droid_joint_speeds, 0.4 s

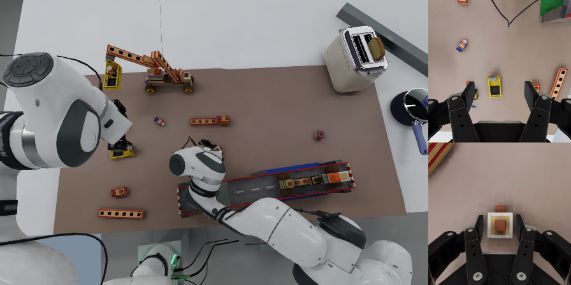R joints 64 48 -16 -69 -17 105 115, 498 108 20, 28 -41 -87, -83 -56 -1, 47. L joints -3 -9 -3 -100 0 91 84, 506 396 337, 0 0 -100, -100 -7 0, 68. Camera 324 140 934, 23 -2 -97, -5 -100 1

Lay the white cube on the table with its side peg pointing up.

[0.00, 0.00, 0.00, 0.00, 0.00, 0.00, 0.00, 0.45, 0.00, 0.00, 0.00, 0.00, 0.00, 0.00, 0.00, 0.22]
